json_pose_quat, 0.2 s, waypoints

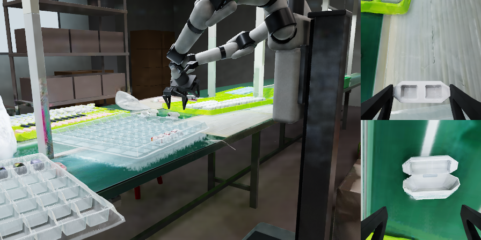R 538 51 44, 0 0 -100, 97 26 0, 79. L 350 178 134, 0 -70 -71, -100 0 0, 60. Camera -451 1287 304, 60 -77 -20, -79 -61 -1
{"right": {"position": [0.538, 0.051, 0.044], "rotation": [0.001, -0.610, -0.792, 0.001], "gripper": 0.079}, "left": {"position": [0.350, 0.178, 0.134], "rotation": [0.266, 0.655, -0.655, 0.268], "gripper": 0.060}}

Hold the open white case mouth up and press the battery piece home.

{"right": {"position": [0.538, 0.055, 0.046], "rotation": [0.000, -0.607, -0.794, -0.004], "gripper": 0.080}, "left": {"rotation": [0.266, 0.655, -0.655, 0.267], "gripper": 0.019}}
